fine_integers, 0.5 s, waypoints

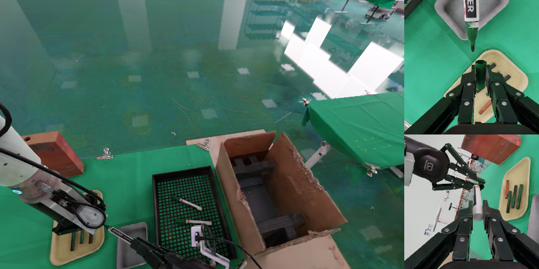R 338 56 208, 58 81 -9, 26 -28 -92, 13. L 420 189 181, -5 -6 -100, -80 60 0, 13. Camera 221 -57 778, 63 -18 -75, -19 -98 7
33764,5557,20818,-17026,2020,-7564,1316,41955,18881,18098,13706,-27447,520,1345

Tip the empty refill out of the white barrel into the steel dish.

33780,5556,20828,-17028,2006,-7561,0,38437,21981,13268,12884,-28027,-129,0
